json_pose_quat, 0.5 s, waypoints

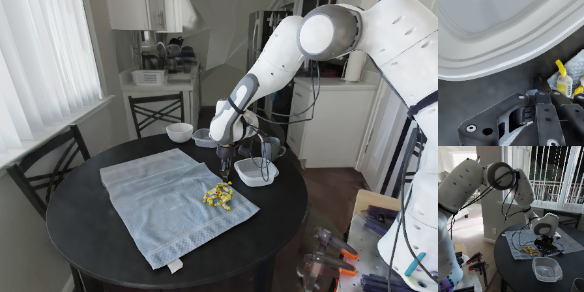R 614 -125 17, 0 1 -100, -37 93 1, 0. Camera 170 598 567, 50 -76 -42, -83 -55 0
{"arm": {"position": [0.614, -0.125, 0.017], "rotation": [0.001, -0.186, 0.982, 0.007], "gripper": 0.000}}

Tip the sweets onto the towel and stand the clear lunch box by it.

{"arm": {"position": [0.606, -0.107, 0.018], "rotation": [0.000, -0.129, 0.992, 0.001]}}
